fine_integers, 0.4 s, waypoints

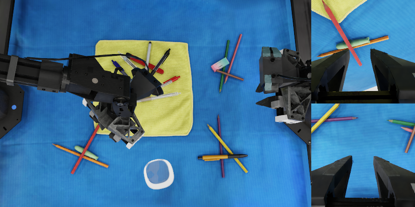R 0 -252 166, 0 37 -93, 100 -4 -1, 25. L -74 109 107, -23 23 -95, -69 -73 -1, 23. Camera -162 4 791, 22 -1 -98, 1 -100 2
-28,-25224,16583,-20542,-19654,-3833,2470,-7395,10950,10666,-27675,10946,4520,2332

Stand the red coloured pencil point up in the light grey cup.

-28,-25229,16576,-20553,-19669,-3825,2566,-4440,15236,5106,-28568,6294,7619,2432
